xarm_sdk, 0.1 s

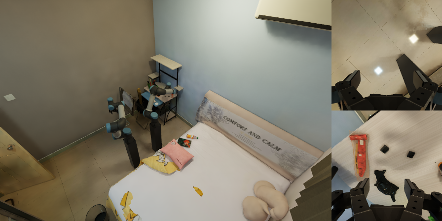R 415 -915 892, 37 -29 -88, 56 83 -4, 56. L 334 245 1052, 2 -2 -100, -67 -74 1, 85. Camera -1479 746 2666, 57 -47 -67, -65 -76 -1
right.set_servo_cartesian([415.3, -915.2, 892.0, -177.6, 28.0, 147.3])
right.set_gripper_position(563)
left.set_servo_cartesian([333.6, 245.3, 1051.8, 179.7, -1.7, -42.3])
left.set_gripper_position(849)

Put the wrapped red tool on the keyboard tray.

right.set_servo_cartesian([371.9, -974.3, 852.4, -180.1, 33.8, 138.7])
right.set_gripper_position(564)
left.set_servo_cartesian([333.5, 245.3, 1051.7, 179.6, -1.7, -42.3])
